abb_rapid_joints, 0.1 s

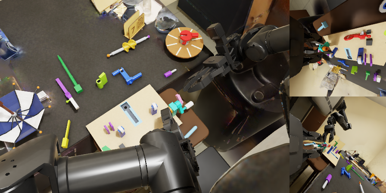R joints 129 -133 -75 -60 -95 -6 81, 340 -142 84, -8 100 -2, 65 4 -76, 23. L joints -70 31 -115 -135 -122 -60 -56, 300 -32 88, 60 -45 -66, 74 1 67, 31. Camera 134 182 787, 35 -24 -91, -58 -82 0
T_ROB_R: MoveAbsJ [128.7,-133.0,-75.4,-59.7,-95.0,-6.5,81.2], vmax, fine, tool0;
T_ROB_R: g_MoveTo 22.8;
T_ROB_L: MoveAbsJ [-70.1,30.9,-114.5,-135.4,-122.2,-60.3,-56.0], vmax, fine, tool0;
T_ROB_L: g_MoveTo 31.2;

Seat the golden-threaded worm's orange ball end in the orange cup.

T_ROB_R: MoveAbsJ [128.9,-132.9,-75.7,-59.8,-94.8,-6.4,81.1], vmax, fine, tool0;
T_ROB_R: g_MoveTo 23.2;
T_ROB_L: MoveAbsJ [-70.6,31.5,-114.5,-136.9,-120.2,-61.0,-57.9], vmax, fine, tool0;
T_ROB_L: g_MoveTo 32.5;
